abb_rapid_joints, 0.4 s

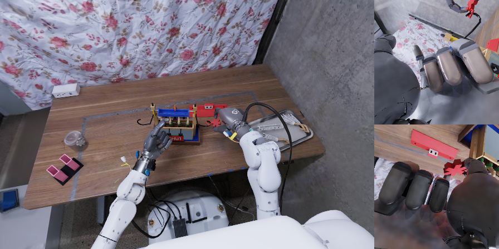R joints -77 2 -2 -149 -88 0 55, 468 -168 219, 36 18 -92, -88 41 -26, 34, tips -46 -134 237, -48 -183 242, -20 -140 138, -1 -142 133, 16 -150 128. L joints 74 30 20 -117 -63 -5 -7, 461 43 290, 9 -74 67, 71 -43 -56, 31, tips -86 141 213, -84 185 218, -43 153 124, -25 150 119, -9 162 112. Camera 41 38 878, 56 -10 -83, -18 -98 0
T_ROB_R: MoveAbsJ [-77.2,2.3,-2.0,-148.8,-87.6,0.1,55.0], vmax, fine, tool0;
T_ROB_R: g_MoveTo 34.2;
T_ROB_R: Set_thumb [-46.2,-134.3,236.9];
T_ROB_R: Set_index [-48.3,-182.7,242.3];
T_ROB_R: Set_middle [-19.6,-139.8,138.1];
T_ROB_R: Set_ring [-0.9,-141.5,132.6];
T_ROB_R: Set_little [15.9,-149.6,128.3];
T_ROB_L: MoveAbsJ [74.4,30.4,20.2,-117.1,-62.8,-5.2,-6.8], vmax, fine, tool0;
T_ROB_L: g_MoveTo 30.7;
T_ROB_L: Set_thumb [-85.8,141.2,212.8];
T_ROB_L: Set_index [-84.5,185.1,217.7];
T_ROB_L: Set_middle [-43.0,152.8,124.5];
T_ROB_L: Set_ring [-25.1,150.2,118.7];
T_ROB_L: Set_little [-8.7,161.9,111.6];

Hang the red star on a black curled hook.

T_ROB_R: MoveAbsJ [-77.4,3.1,6.2,-145.9,-73.0,1.2,53.7], vmax, fine, tool0;
T_ROB_R: g_MoveTo 0.0;
T_ROB_R: Set_thumb [-46.3,-134.2,236.9];
T_ROB_R: Set_index [-48.2,-182.7,242.3];
T_ROB_R: Set_middle [-19.6,-139.9,138.0];
T_ROB_R: Set_ring [-0.8,-141.4,132.8];
T_ROB_L: g_MoveTo 32.6;
T_ROB_L: Set_thumb [-85.5,141.9,212.7];
T_ROB_L: Set_index [-84.4,184.9,217.6];
